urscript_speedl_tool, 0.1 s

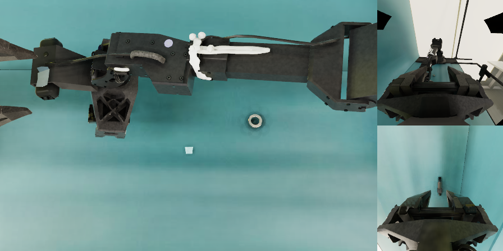R -131 748 261, -24 97 1, 0 -1 100, 46. L -185 481 195, 100 -7 2, 2 -1 -100, 63. Camera 799, 1 96 29, 100 -1 0

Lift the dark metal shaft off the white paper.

speedl(in_tool([-0.003, 0.001, 0.032, 0.00, 0.00, 0.00]), a=5) # right
rq_move(100) # right
speedl(in_tool([0.000, 0.000, 0.000, 0.00, 0.00, 0.00]), a=5) # left
rq_move(0) # left
